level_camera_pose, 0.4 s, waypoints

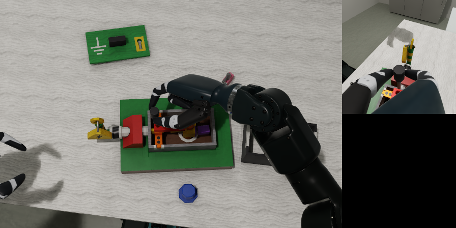R -36 828 291, -81 51 -28, -34 -2 94, 15, tips -7 75 198, 0 109 196, -12 80 139, -35 88 135, -57 99 133. L -262 781 187, 88 47 2, -10 16 98, 43, tips -16 74 181, -7 170 173, 5 111 123, 28 117 119, 51 127 115. Camera 1006, 0 94 33, 100 0 0
R491707323419551472466498594015t500500500i500500500m500500500r500500500l500500500 L435695297588547502490516598043t500500500i500500500m500500500r500500500l500500500

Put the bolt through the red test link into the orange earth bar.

R492708324419551472467500594000 L435695297588547502490516598049t500502501i500499500
